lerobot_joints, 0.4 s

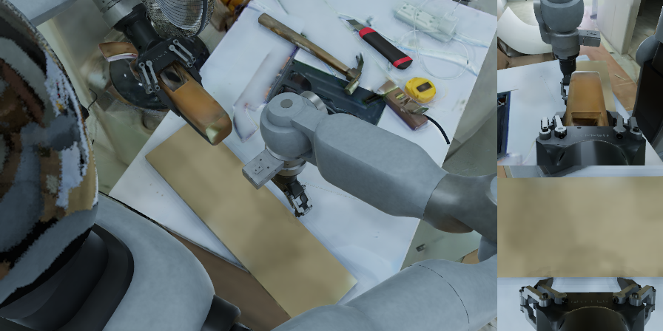R joints 10 61 -75 104 -15 -8 -73, 362 -64 7, 0 1 -100, 36 93 1, 102. L joints 22 -29 18 -91 -34 5 87, 383 145 195, -26 -77 -59, -95 32 1, 63. Camera -20 -195 953, 40 21 -89, 47 -88 0
{"right_j1.pos": 9.9, "right_j2.pos": 60.8, "right_j3.pos": -75.0, "right_j4.pos": 104.3, "right_j5.pos": -15.4, "right_j6.pos": -7.8, "right_j7.pos": -72.7, "right_grip.pos": 100, "left_j1.pos": 21.8, "left_j2.pos": -28.7, "left_j3.pos": 18.3, "left_j4.pos": -90.7, "left_j5.pos": -33.8, "left_j6.pos": 5.4, "left_j7.pos": 87.2, "left_grip.pos": 62}

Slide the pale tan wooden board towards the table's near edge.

{"right_j1.pos": 11.3, "right_j2.pos": 58.7, "right_j3.pos": -77.6, "right_j4.pos": 110.9, "right_j5.pos": -12.9, "right_j6.pos": -15.4, "right_j7.pos": -71.3, "right_grip.pos": 100, "left_j1.pos": -12.9, "left_j2.pos": -31.5, "left_j3.pos": 58.6, "left_j4.pos": -77.7, "left_j5.pos": -49.4, "left_j6.pos": -6.7, "left_j7.pos": 87.5, "left_grip.pos": 22}
